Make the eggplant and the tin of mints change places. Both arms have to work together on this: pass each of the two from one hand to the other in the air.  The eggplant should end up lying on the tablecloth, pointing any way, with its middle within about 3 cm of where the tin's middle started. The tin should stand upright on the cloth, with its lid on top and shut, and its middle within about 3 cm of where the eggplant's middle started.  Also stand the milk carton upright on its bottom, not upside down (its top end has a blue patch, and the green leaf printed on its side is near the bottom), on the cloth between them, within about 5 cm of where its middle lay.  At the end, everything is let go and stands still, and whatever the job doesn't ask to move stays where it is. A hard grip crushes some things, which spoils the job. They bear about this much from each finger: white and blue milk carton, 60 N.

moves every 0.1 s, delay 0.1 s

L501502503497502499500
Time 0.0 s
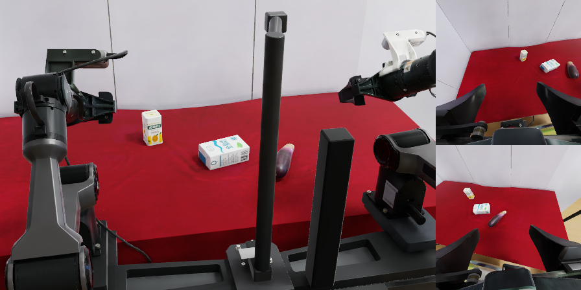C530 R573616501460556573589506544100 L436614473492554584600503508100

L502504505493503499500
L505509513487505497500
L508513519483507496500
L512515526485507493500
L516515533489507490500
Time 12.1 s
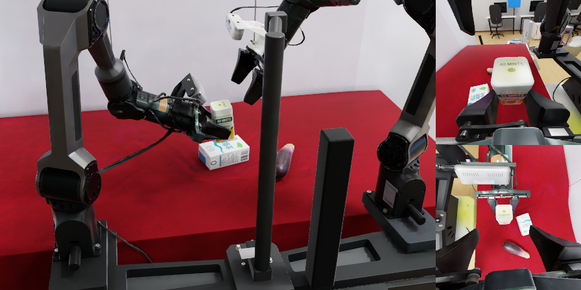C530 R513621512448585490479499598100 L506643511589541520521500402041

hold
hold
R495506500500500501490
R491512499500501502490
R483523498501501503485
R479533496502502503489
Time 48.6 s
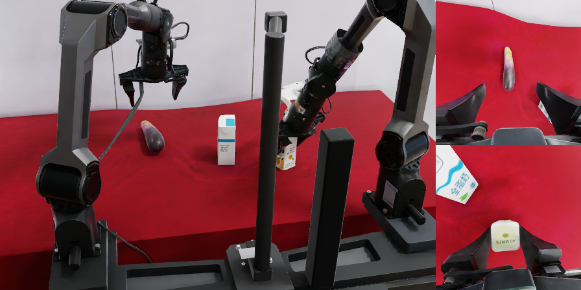C530 R541667535476591535581498559060 L461646554490595528594499535099

R501501499499500500505
hold
hold
hold
R502496499501500500526
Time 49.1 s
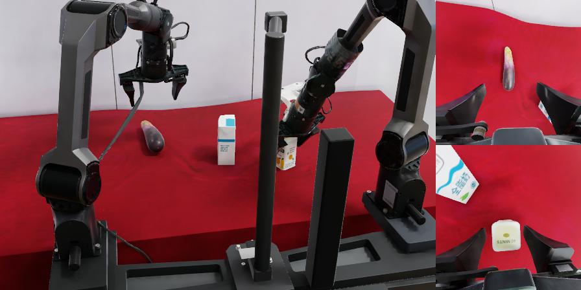C530 R541667534476591535581499559074 L461646554490595528594499535099

R503492497501500500526
R506480493501500499513
R509471487
R514461479501499498500
R516455475
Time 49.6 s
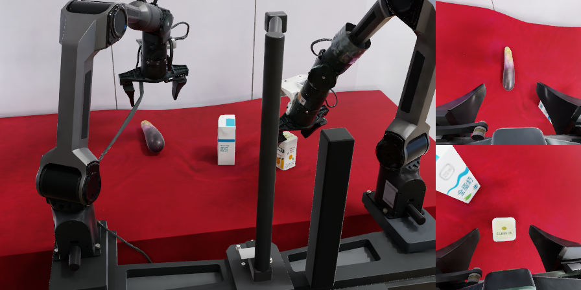C530 R543660533477590537581497558099 L461646554490595528594499535099

R519453471499499498500
R521453468497500498500
R517461473498500500500
R513469479
R507482487
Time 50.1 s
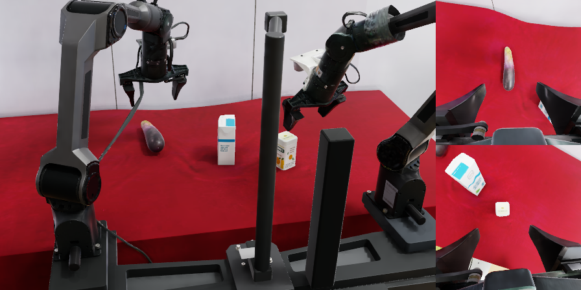C530 R550642523479591536581496558099 L461646554490595528594499535099

R502491493
R499496497
R498497499
R498497499
R498497499
R499498499
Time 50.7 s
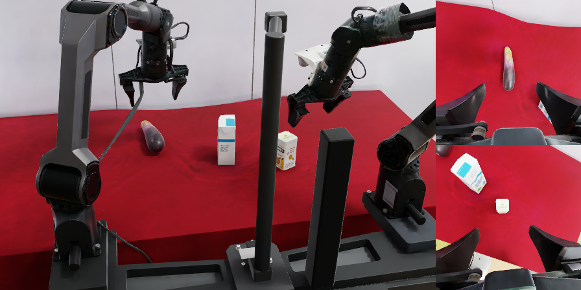C530 R551639521479591536581496558099 L461646554490595528594499535099

hold
hold
hold
hold
hold
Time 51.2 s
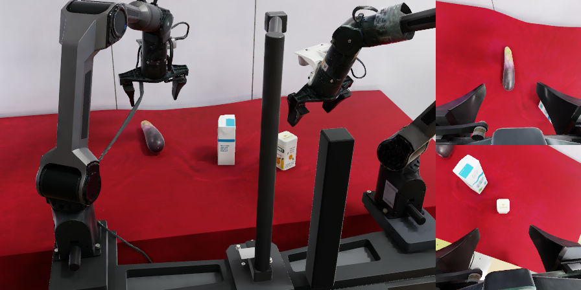C530 R551639520478591536581497559099 L461646554490595528594499535099

hold
hold
hold
hold
hold
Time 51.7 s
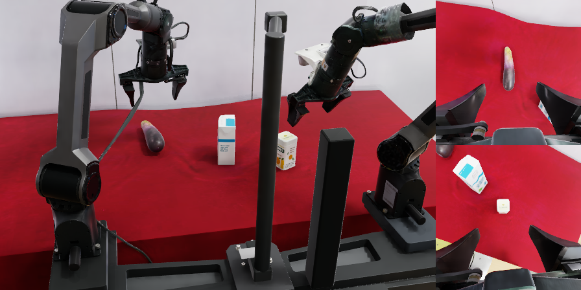C530 R551639520478591536581497559099 L461646554490595528594499535099

hold
hold
hold
hold
hold
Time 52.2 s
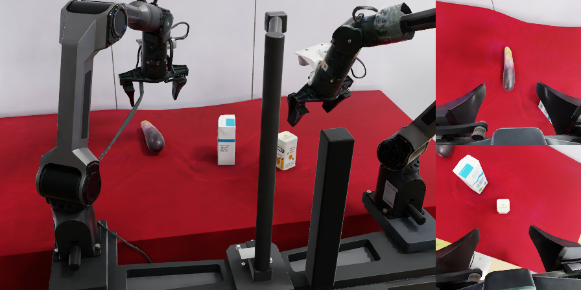C530 R551639520478591536581497559099 L461646554490595528594499535099

done
